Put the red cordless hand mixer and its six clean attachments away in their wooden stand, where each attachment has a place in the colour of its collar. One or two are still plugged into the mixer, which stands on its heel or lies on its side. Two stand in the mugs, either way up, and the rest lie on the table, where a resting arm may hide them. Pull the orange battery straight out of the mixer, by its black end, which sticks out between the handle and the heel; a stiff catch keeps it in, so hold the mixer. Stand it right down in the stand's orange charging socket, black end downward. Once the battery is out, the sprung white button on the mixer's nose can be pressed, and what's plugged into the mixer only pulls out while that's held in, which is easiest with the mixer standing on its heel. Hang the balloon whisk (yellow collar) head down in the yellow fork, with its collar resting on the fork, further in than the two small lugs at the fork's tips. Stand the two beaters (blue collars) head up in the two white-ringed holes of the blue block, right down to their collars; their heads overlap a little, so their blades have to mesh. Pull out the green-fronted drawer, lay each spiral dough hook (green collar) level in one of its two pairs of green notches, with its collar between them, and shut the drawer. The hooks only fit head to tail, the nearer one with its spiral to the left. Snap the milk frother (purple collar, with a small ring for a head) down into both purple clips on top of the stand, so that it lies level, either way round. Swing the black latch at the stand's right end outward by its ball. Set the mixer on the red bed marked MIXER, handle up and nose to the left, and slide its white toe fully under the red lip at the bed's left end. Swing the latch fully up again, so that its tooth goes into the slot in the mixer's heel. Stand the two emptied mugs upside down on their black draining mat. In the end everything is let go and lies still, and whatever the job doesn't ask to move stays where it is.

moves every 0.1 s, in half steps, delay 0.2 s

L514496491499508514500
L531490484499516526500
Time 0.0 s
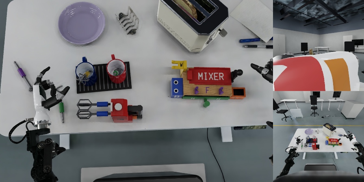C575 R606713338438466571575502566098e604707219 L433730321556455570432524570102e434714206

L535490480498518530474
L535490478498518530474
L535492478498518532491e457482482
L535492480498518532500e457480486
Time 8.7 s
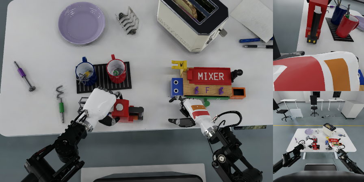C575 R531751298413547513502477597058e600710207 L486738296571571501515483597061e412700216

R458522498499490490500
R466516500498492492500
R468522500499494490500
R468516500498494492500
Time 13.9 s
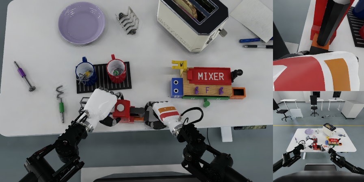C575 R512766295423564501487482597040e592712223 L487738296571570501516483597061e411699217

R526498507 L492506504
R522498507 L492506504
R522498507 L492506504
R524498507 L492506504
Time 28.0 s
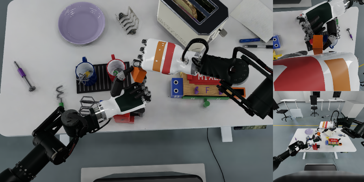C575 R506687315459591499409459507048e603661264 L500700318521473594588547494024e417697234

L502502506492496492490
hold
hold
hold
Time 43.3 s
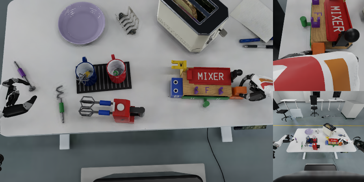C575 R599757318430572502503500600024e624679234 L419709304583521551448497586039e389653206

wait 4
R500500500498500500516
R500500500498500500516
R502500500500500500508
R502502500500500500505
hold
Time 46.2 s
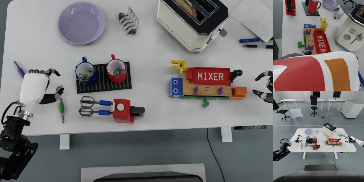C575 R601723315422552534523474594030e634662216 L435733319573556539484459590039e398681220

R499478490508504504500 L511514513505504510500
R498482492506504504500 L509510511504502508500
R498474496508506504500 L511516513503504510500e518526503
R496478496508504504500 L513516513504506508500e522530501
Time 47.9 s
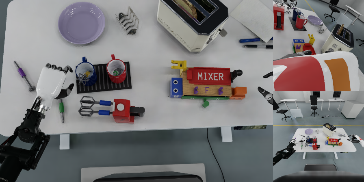C575 R599710312421536550537462585030e634655210 L442743325564567539501449586039e408693224

L528496503
L526498501
L524498501
L516498503
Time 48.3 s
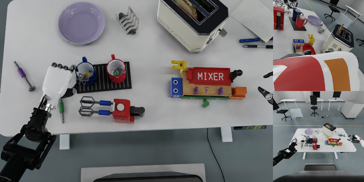C575 R599710312421536550537462585030e634655210 L448743326564567538501450587039e409694225

L516498503
L518500501
L518500501
L518500501
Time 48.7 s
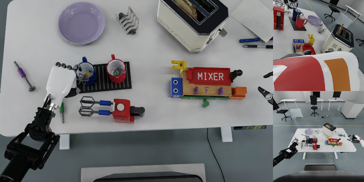C575 R599710312421536550537462585030e634655210 L451743326564567538501450587039e410695225

L512498501500500500464
L506498500500500500464
L504498500500500500491
L502500500500500500492
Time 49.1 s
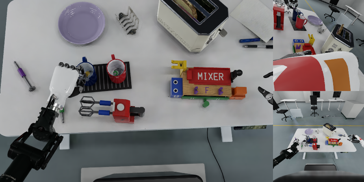C575 R599710312421536550537462585030e634655210 L453743326564567538500450587017e410695225

L502500500500502500492
L502500500500502500492
hold
hold
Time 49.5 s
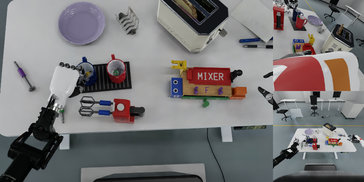C575 R599710312421536550537462585030e634655210 L453743326564567538501450587018e409695225

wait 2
L498470498
L498440496
L498426496
L498428492
L498450494
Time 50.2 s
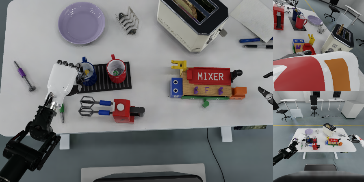C575 R599710312421536550537462585030e634655210 L453734325564567537501451587018e406691224

L498450492
L499438488
L500440492
R502498500491494510508 L522452491499504486490
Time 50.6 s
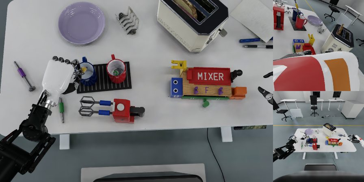C575 R599710312421536550537462585030e634655210 L452724324564567537501451587018e402687223

R502496500485490519508 L545452488495506472490
R506492504489492513505 L536464492497504480490
R504494504489492515500 L539468490497506480490
R500492502485490523500 L549462488496508470490
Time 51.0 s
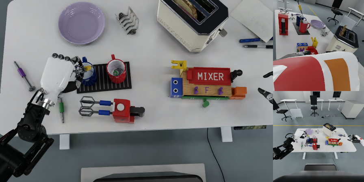C575 R599709312416533544536471589034e634655210 L458714322572560534497453588018e400684222

R500494504489494517500 L536470492497506480490
R496492506489492515500 L539472490497504480490
R490494501483488523500 L553464489496506470490
R496494504491494516500 L536474492497506478490
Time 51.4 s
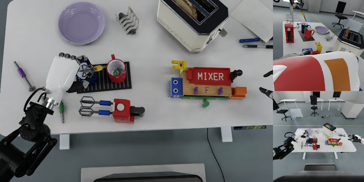C575 R599708312409524534532487594034e634657212 L467707320584546529493457590018e401686222

R488496503489494517500 L535478490497504478490
R474496501483488525500 L551472487496506470490
R464492504483488527500 L563472485494508466490
R458492504481488527500 L561474485494508466490
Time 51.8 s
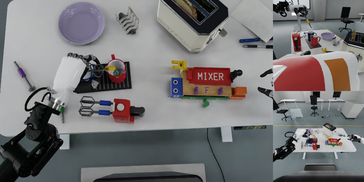C575 R596708312405515527527500596034e634660214 L475702318592532525489461591018e403689223

R446492501481488527500 L561478485496508464490
R438492501480488529500 L559482485496508464490
R430494498483486527500 L555492485494508468490
R428494500485488525500 L553498487494508470490
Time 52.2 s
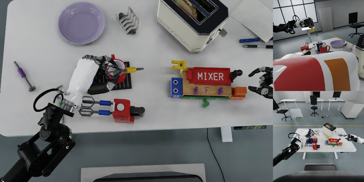C575 R585706312402496517516522596034e632667219 L490696314598504517485469594018e411696224

R448494499489492517500 L538500492495506478490e536530496
R446496497489492515500 L534504492495504480490e536528494
R434496499487490519500 L537502490495504476490
R432496497487490517500 L539504490495504478490
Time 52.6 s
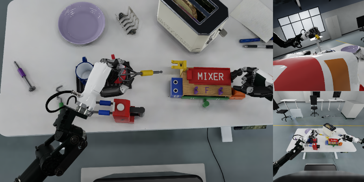C575 R574705312402484512507532595034e630671223 L498695312598488513484474595018e418702224

R432496499489490517500 L537506490495504480490
R428496498489490519500e477538521 L539506490495506478490
R432496497487492517500 L537508490495506478490
R456494498493494512500 L524508493497502486490
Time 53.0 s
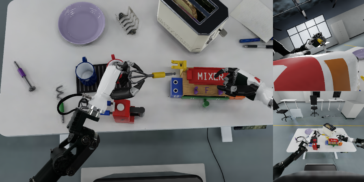C575 R561705311404472508496541591034e627676228 L506695311596472510484480597018e425707224

R464496498496494508500 L518508495497502490490
R464500500494496508500 L518504495497502488490
R464498498494496508500 L518506495497502490490
R470498498496496508500 L516506495498502492490e506500508
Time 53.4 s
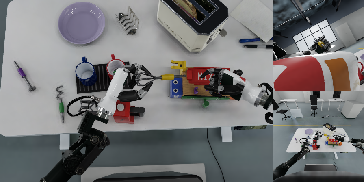C575 R550704311407464506488546588034e624681231 L512696309592461509484484597018e431710224

R476498499498496506500 L512504497498502492490e501496512
R482500499498498504500 L510502497
R484500499498498504500 L508502498500502496490
R482500499498498504500 L510500499500502494490
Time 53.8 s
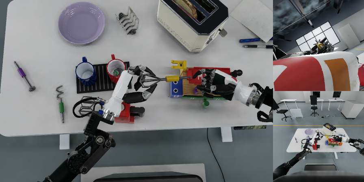C575 R546704311408460506485548586034e622683233 L514697308590457508484486598018e433710225

R482498499498498504500 L510500499
R484498499496498504500 L508500496498502496490
R488500499 L504500498
R494500500 Le493494510
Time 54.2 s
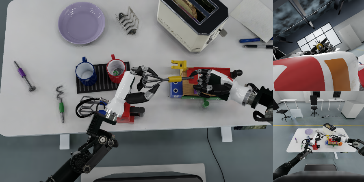C575 R543704310409458506482549585034e621684233 L516697308588454507485487598018e434710225

Le493494510
hold
hold
hold
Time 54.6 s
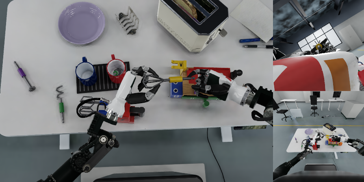C575 R542704310409458505482550585034e621685234 L516697308588453507486487598018e434710226

hold
hold
hold
hold
hold
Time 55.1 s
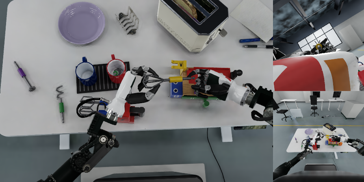C575 R542704310409458505482550585034e621685234 L516697308588453507485488598018e434710226

hold
R484492499500502500500
R472486501500504498500
R476486497
R482488497
R482488499
R482488499500502500500
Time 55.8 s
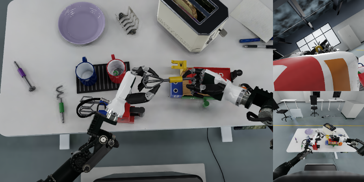C575 R538702310409459507484550585034e621685234 L516697308588453507486488598018e434710226

R488492499
R488494499
R488494501
R486492499
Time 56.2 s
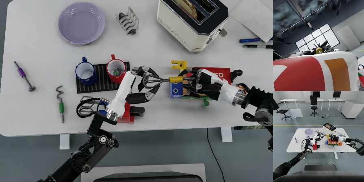C575 R535700311409459508485550585034e620685235 L516697308588453507486488598018e434710226

R486492499
R490494499
R496498500500500500468
R500500500500500500468
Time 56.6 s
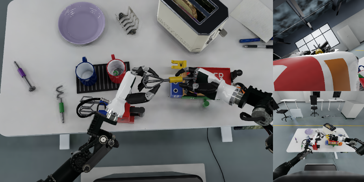C575 R532699311409459508485550585034e620685235 L516697308588453507486488598018e434710226

R500498498500500500492
R500498498500500500493
R500498498500498500493
R500500498500498500493
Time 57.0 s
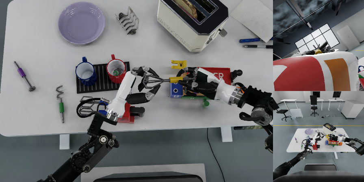C575 R532699311409459508486550585016e620685235 L516697308588453507486487598018e434710226

hold
hold
hold
hold
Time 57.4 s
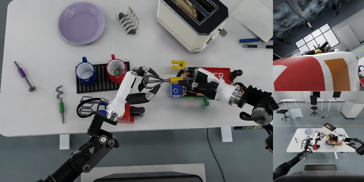C575 R532699311409459508485550585016e620685235 L516697308588453507486487598018e434710226

L500502500500498500533
L500502500500498500533
L502500498500500500520
L504498496500502500506
L502498496
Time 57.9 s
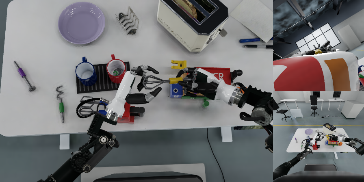C575 R532699310409459507484550585016e620685235 L516697308588453508484488598039e434710226

hold
hold
L508514506
L513528513
L517530515
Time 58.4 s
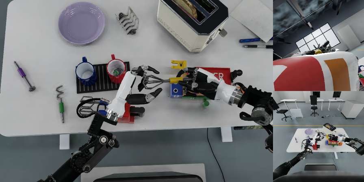C575 R532699310409459507485550585016e620685236 L517698308588453507485487598040e435710226

L515524513
L513520511
L508510506
L506508504e499492518
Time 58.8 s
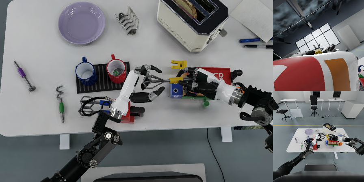C575 R532699311409459508485550585016e620685236 L519703311588453508485487598040e439711228

L508510506e501492520
L510512507
L508510506
L508510504
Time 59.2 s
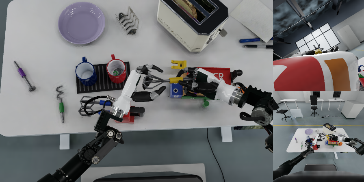C575 R532699311409459508485550585016e620685236 L520706312588453508485488598040e440710230

L508510504
L504504502
hold
hold
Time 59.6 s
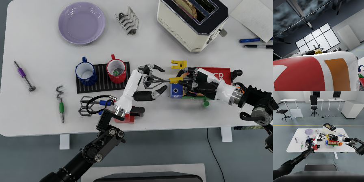C575 R532699311409459508485550585016e620685236 L521708313588453508485488598040e441710231

hold
R497480514508496492490 L483494477494498492500
R492460530515494487490 L464492454489496485500
R490448536519492485490 L455498444485494485500
R495468522511494491490 L472500467490498491500
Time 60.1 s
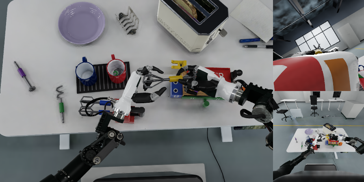C575 R532697312407463505485548587016e619684238 L519706310586450509484490598040e440711228

R495470520511494491490 L474498465489498489485
R493466528513492485490 L462494452487496485485
R490454534517492483490 L453498444483494483493
R493470520511494491490e495462528 L470500466488496491500
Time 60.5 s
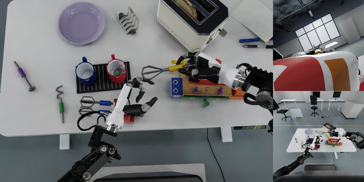C575 R531690318404472497485541590016e617679244 L512705301581444516481501598035e434712218

R493474518511494489490e495458528 L472500467491496489500
R495474526513492481490 L460498454487494483500
R492462532517490483490 L455502450483494483500
R490466532517490481490 L453504449481494483500
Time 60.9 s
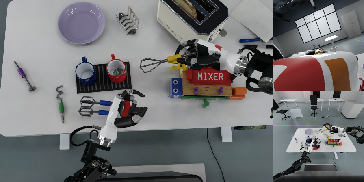C575 R529683324402485489485534593016e614671252 L504704291573437525479513597031e428711204

R490470532517488479490e472444539 L449506447479494481500e493482410
R493474524515490483490e476446531 L460506458483494483500e502484422
R495480528515490479490 L458514462481492481500
R492486532519486475490 L452518457477492477500
